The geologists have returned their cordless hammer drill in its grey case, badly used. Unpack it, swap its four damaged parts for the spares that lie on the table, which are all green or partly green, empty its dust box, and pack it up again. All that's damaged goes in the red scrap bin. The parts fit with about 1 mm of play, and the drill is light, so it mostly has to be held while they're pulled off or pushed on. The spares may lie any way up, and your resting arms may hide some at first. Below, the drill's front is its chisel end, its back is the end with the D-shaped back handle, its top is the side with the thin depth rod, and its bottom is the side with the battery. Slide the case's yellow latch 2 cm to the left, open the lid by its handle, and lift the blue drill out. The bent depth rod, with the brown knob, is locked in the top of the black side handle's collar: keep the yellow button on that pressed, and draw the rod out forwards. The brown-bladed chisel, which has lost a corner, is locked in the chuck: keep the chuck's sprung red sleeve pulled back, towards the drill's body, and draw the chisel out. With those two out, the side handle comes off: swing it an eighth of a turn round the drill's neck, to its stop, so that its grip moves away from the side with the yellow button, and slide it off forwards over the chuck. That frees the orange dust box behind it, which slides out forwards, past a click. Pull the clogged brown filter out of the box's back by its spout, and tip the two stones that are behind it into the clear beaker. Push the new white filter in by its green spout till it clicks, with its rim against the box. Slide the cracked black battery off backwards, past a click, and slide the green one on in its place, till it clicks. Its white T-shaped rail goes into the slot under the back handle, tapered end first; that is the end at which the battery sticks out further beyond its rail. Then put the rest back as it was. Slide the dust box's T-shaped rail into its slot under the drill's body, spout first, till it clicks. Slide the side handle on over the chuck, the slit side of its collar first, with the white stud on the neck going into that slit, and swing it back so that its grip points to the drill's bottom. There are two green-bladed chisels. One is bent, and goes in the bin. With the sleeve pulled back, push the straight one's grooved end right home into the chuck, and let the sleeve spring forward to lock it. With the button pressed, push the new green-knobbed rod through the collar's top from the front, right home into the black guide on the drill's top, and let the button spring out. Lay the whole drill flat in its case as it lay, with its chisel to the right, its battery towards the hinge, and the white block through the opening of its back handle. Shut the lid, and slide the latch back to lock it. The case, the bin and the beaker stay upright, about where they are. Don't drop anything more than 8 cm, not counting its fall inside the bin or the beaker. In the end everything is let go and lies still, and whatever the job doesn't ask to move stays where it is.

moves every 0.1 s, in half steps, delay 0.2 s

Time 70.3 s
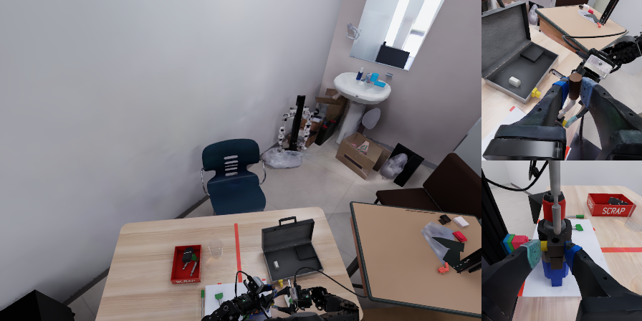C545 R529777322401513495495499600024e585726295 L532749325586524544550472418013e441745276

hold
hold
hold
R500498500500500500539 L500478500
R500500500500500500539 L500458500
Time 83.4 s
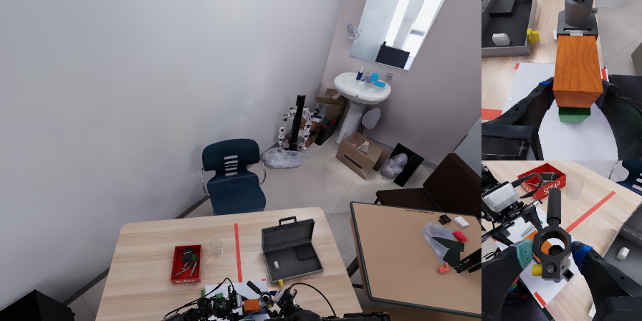C545 R523760322432545558564499577042e597701284 L509789319591540510511500401038e430737283

R548500565504510501490 L500496500500500500517
R563504581504514501490
R579532565504520499490 L482490496
R588556541504522499490 L464482494499500502500
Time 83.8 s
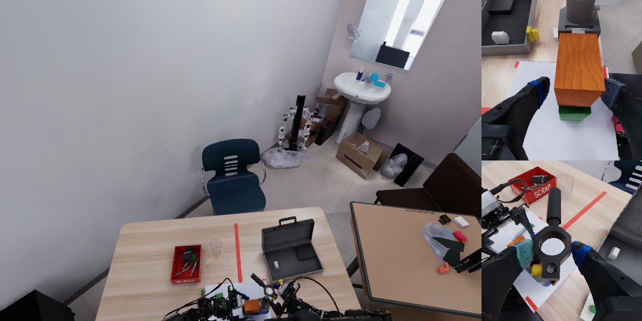C545 R528759330434543561568501573042e597700284 L509790319591541510511500401059e430736283

R599586513501526498490 L443472493497500522500
R604600500499528497490 L437460493495500539500
R606608486495532496490 L446454492496502543500
R609604478495534496490 L460452495497504541500
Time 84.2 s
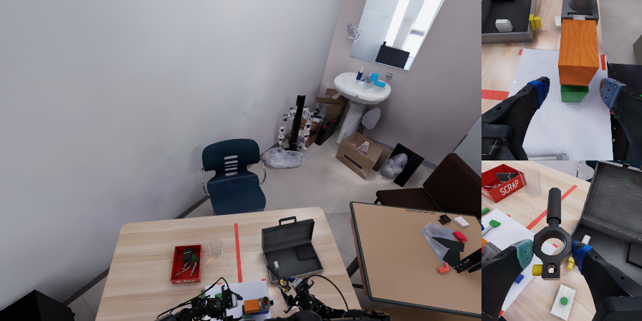C545 R548772338446540574581498559042e596705283 L498787318583556510513499401059e424730281

R605598464493536496490 L485458495495504539500
R603592457491538495490 L503462499498504535500
R581576460492532497490 L525464500498502531500
R563564469495524496490e475546468 L539464503499502527500
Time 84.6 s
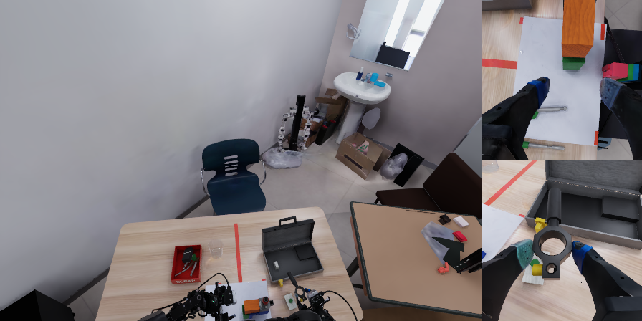C545 R569791332467544584593499537042e593716279 L492780317562578506512498401059e420724283

R538548481497514497490e474540476 L550464502499504527500
R525542489499508497490 L551466500498504531500
R512540496 L553486499498504525500
R504538501 L550506502499502516500
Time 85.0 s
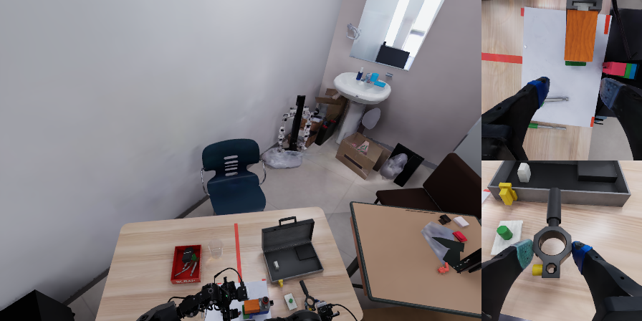C545 R577801327478547586597499525042e588725275 L499774319542591506513500401059e427730292

R503532503 L531526502499500510500
R502530501 L518532502
R502516501 L507522498
R500506500 L506508496
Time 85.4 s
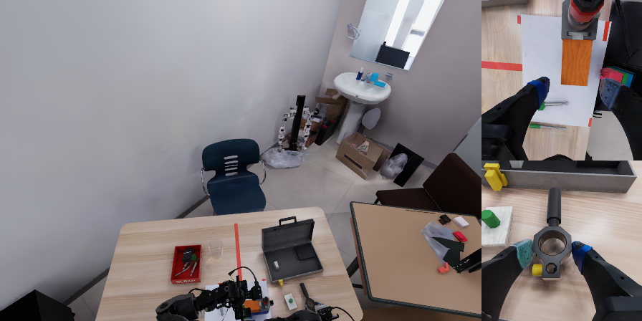C545 R578807327479546586597499525042e584730275 L506776319536593506512501401059e437735300

L506502496
L505502498
L504500495
L504500495
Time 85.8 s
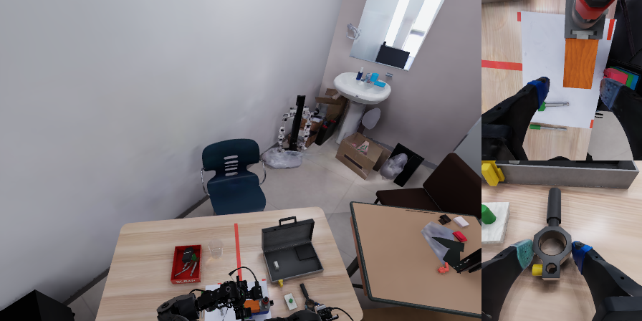C545 R578808327479546586597498524042e582732275 L506778320535594506513501401059e437736300

L503500497
hold
hold
hold
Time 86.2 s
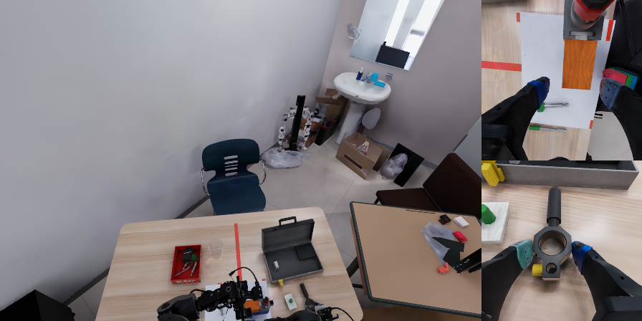C545 R578808327479546586597498525042e582732275 L506778320535593505513501401059e437736300

hold
R500502500
R500504500
R500504500500500500521
R503502499500500500521
R503500499498500499515
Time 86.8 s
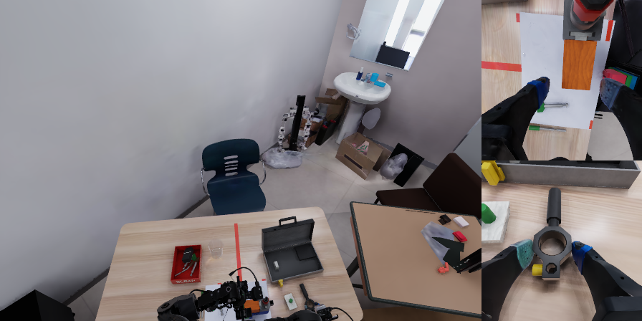C545 R578809327479546586597498525046e582733275 L506778319535593505513501401059e437736300

hold
R502484488
R507466479
R496454475499488502500
